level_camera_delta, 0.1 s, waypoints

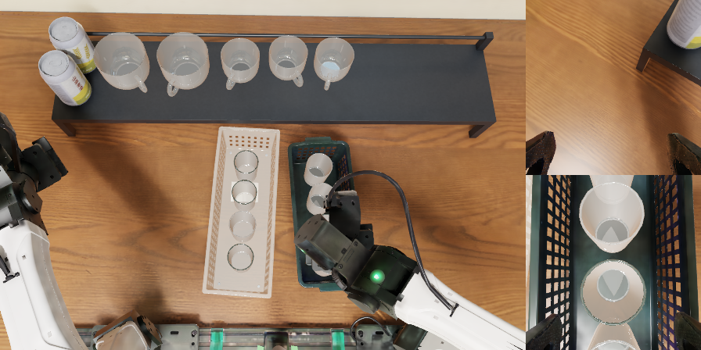R 150 809 151, -3 87 48, 100 -1 7, 70. L -378 704 248, -34 76 55, 85 1 53, 70. Camera 928, 3 95 31, 100 -3 0

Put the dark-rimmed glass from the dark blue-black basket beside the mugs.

R500501500500500500501 L504506496498501499499
